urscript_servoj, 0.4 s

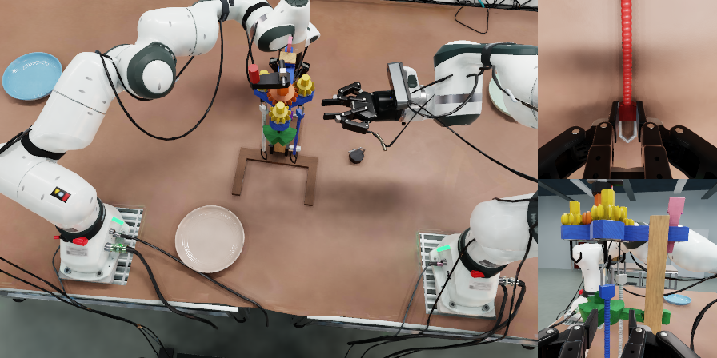R joints 6 -13 25 -158 110 98 -147, 262 -89 330, -15 99 -1, 99 15 -1, 36. L joints -22 70 -35 -57 36 117 -49, 581 8 17, 0 0 -100, -12 -99 0, 21. Camera -283 21 1153, 39 2 -92, 8 -100 1
servoj([0.1120, -0.2222, 0.4293, -2.7545, 1.9249, 1.7136, -2.5578]) # right
rq_move(150) # right
servoj([-0.3833, 1.2139, -0.6109, -0.9891, 0.6355, 2.0445, -0.8490]) # left
rq_move(193) # left

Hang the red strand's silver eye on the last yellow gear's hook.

rq_move(152) # right
servoj([-0.3530, 1.1308, -0.6448, -1.0388, 0.6226, 1.9991, -0.8519]) # left
rq_move(255) # left
